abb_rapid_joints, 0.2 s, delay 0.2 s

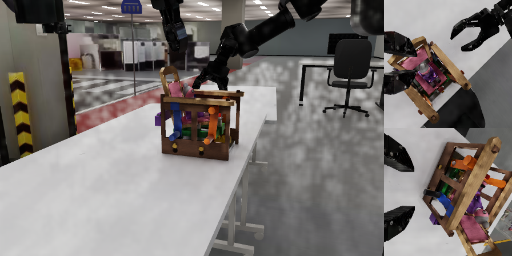R joints -41 -58 67 -73 -8 -30 44, 438 -219 109, 14 69 -71, 90 21 38, 63. L joints -76 22 -74 -85 -1 17 -87, 469 -30 300, -15 -29 -94, -74 67 -9, 25. Camera 174 842 318, 27 -92 -27, -96 -28 0
T_ROB_R: MoveAbsJ [-41.0,-57.8,67.4,-72.7,-7.9,-29.6,44.1], vmax, fine, tool0;
T_ROB_R: g_MoveTo 63.2;
T_ROB_L: MoveAbsJ [-76.4,21.7,-73.9,-85.3,-0.6,17.4,-86.8], vmax, fine, tool0;
T_ROB_L: g_MoveTo 24.5;

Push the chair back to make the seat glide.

T_ROB_R: g_MoveTo 63.5;
T_ROB_L: MoveAbsJ [-75.3,22.7,-71.1,-80.0,8.2,25.6,-83.7], vmax, fine, tool0;
T_ROB_L: g_MoveTo 23.7;
